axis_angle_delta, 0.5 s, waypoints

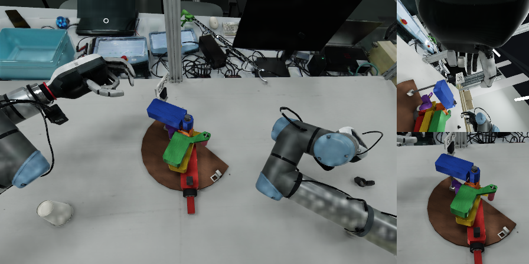R 530 -560 132, 52 23 -82, 17 -97 -16, 78, tips -28 92 199, -27 183 198, -52 159 185, -19 106 114, -62 116 85. L 631 133 366, -32 -87 37, -93 37 7, 59, tips -66 -93 182, -64 -171 185, -84 -159 173, -37 -102 119, -79 -117 77. Camera 186 -29 844, 50 -7 -86, -6 -100 5

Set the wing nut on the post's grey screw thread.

right position: -14.4 -22.7 -2.8; rotation: -0.31 0.14 -0.94 29.0; gripper: 8.6; thumb: 0.0 0.1 0.0; index: 0.0 -0.1 0.0; middle: 0.0 0.0 0.0; ring: 0.0 0.0 0.0
left position: 0.0 0.0 0.0; gripper: 6.0; thumb: 0.0 0.0 0.0; index: 0.0 0.2 -0.1; ring: 0.0 0.0 0.0
